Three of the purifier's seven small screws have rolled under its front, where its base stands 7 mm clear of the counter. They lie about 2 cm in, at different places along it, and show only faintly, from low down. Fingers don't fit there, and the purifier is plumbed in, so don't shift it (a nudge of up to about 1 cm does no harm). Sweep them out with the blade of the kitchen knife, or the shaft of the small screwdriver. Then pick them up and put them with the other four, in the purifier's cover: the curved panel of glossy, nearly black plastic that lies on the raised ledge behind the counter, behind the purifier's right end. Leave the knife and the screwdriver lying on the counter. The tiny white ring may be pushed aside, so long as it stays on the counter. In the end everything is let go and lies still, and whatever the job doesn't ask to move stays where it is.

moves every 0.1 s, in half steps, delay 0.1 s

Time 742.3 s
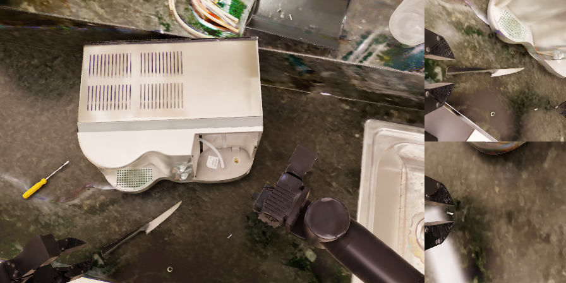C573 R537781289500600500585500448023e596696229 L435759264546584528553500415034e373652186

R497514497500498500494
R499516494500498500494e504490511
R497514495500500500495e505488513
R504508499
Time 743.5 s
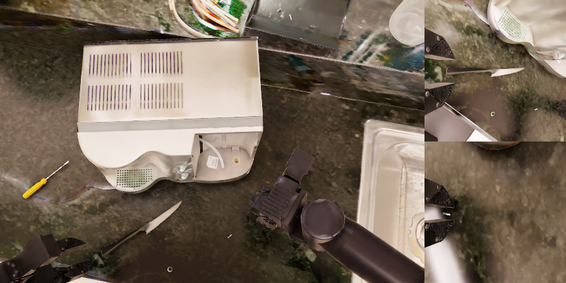C573 R537785289499600500585501448017e596694232 L435759264546584528553500415034e373652186

R500500500500500500483
R500500500500500500483
R500500498500500500490
hold
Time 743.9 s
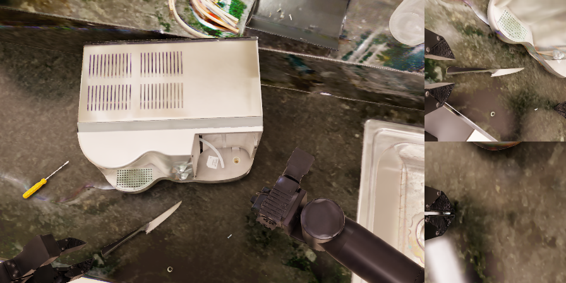C573 R536785289499600500585501448003e596694232 L435759264546584528553500415034e373652186

R500492500
R500486500
R503468503502500500498
R508452510506498501498
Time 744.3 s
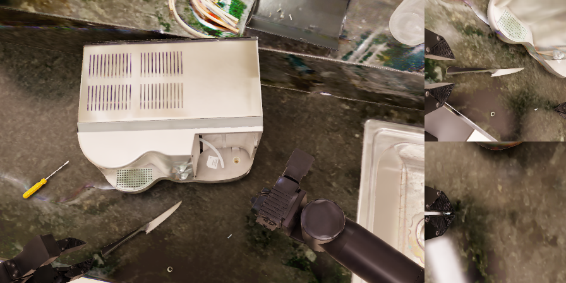C573 R537783288500600500586500448003e598693232 L435759264546584528553500415034e373652186

R510434516512494499498
R514424516516492497498e537464500
R510422516518492496498e535462501
R511428512517490494498
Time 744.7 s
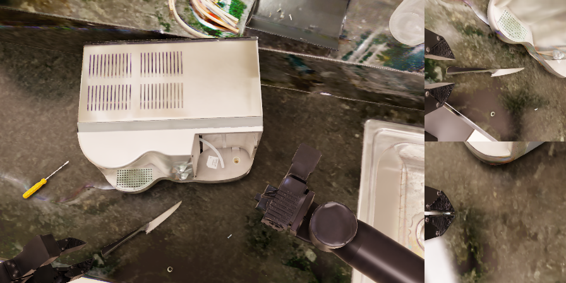C573 R539769290502600509588503452003e603688231 L435759264546584528553500415034e373652186

R506446509514492497498
R506462507508496498498
R505480505
R501490506e508486507
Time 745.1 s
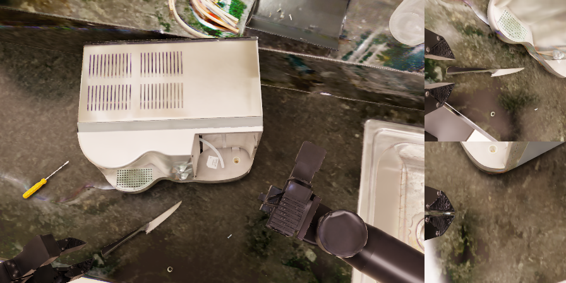C573 R540761291503599515590504456003e606685230 L435759264546584528553500415034e373652186

R501496504e506488507
R501496504
hold
hold
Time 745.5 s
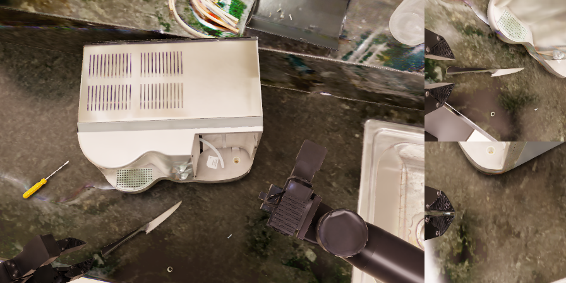C573 R540761292503599515590504456003e607683231 L435759264546584528553500415034e373652186

R500488510504496499498
R502480520508494498498
R510458545518492496498
R513442563523488495498
R514428577527484492498e515456521
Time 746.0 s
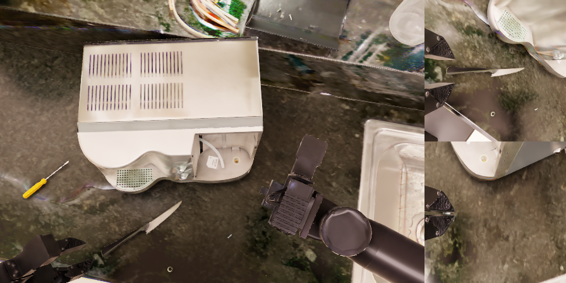C573 R541754299504597525592506462003e608680233 L435759264546584528553500415034e373652186

R518420582531484491498e515452521
R518416586533482491498
R518420584531482491498
R518422586529484492498
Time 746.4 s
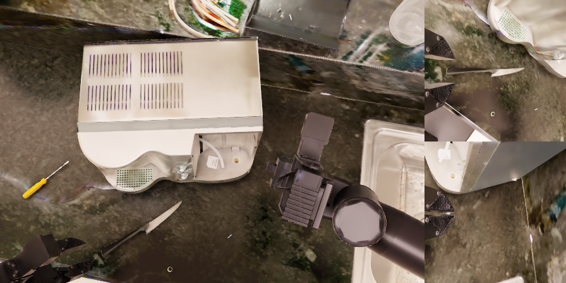C573 R544740313505590544596508474003e610673236 L435759264546584528553500415034e373652186

R519424590529486492498
R518430594527486492498
R519436596525486493498
R518442603523490493498
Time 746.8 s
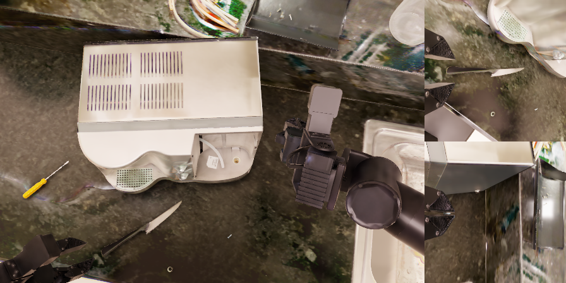C573 R547725334503578563599506488003e611666240 L435759264546584528553500415034e373652186

R516448605521492493498
R513458608517492494498
R513466610513492495498e464498540
R511474610511494496498e456502544
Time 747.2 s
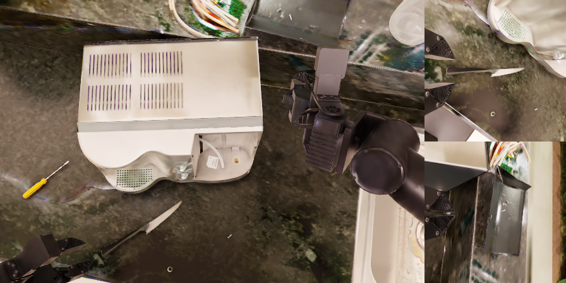C573 R550716356501569572600503496003e606663247 L435759264546584528553500415034e373652186

R509480610510496498498
R509486609510496498498
R513484608509496496498
R511512592507498496498
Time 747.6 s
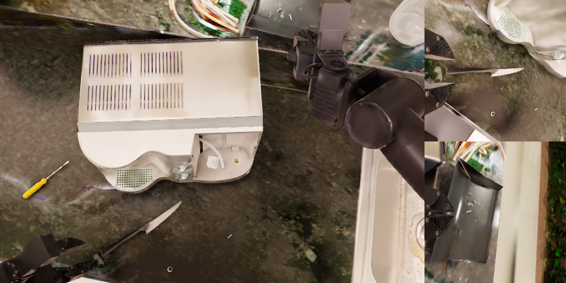C573 R551713378498564577600502500003e595662256 L435759264546584528553500415034e373652186

R507530582505498497498
R504556558
R503560544e436524524
R503562532e438526517
